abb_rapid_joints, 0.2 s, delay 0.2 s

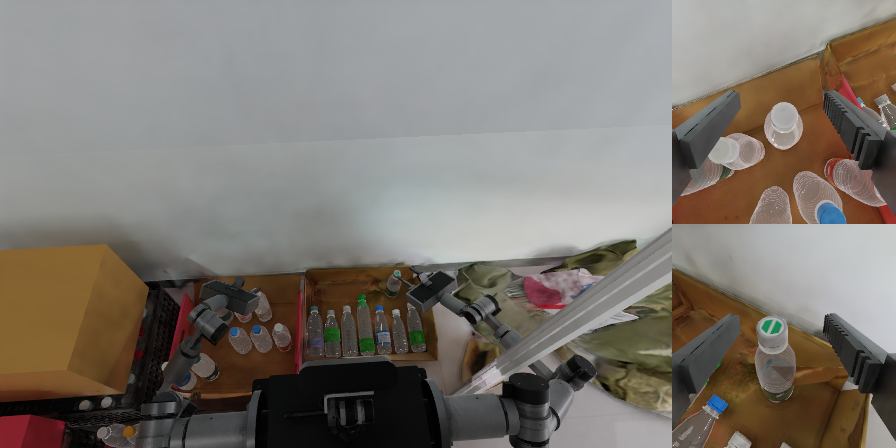R joints 130 -43 -143 -87 60 24 -2, 525 -275 217, 74 46 -49, 52 -85 0, 55. L joints -100 -73 123 -132 -11 91 -18, 473 281 298, 58 -27 -77, -42 -91 0, 55. Camera -85 27 1486, 56 -4 -83, -7 -100 0
T_ROB_R: MoveAbsJ [129.7,-43.3,-143.2,-87.2,59.9,23.8,-1.7], vmax, fine, tool0;
T_ROB_R: g_MoveTo 54.6;
T_ROB_L: MoveAbsJ [-99.7,-73.0,123.1,-132.4,-10.7,91.4,-18.3], vmax, fine, tool0;
T_ROB_L: g_MoveTo 54.8;

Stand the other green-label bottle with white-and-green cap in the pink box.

T_ROB_R: MoveAbsJ [132.9,-49.6,-151.1,-76.6,63.9,16.9,-6.2], vmax, fine, tool0;
T_ROB_R: g_MoveTo 54.7;
T_ROB_L: MoveAbsJ [-99.7,-73.1,123.4,-132.2,-10.3,91.6,-18.4], vmax, fine, tool0;
T_ROB_L: g_MoveTo 54.6;
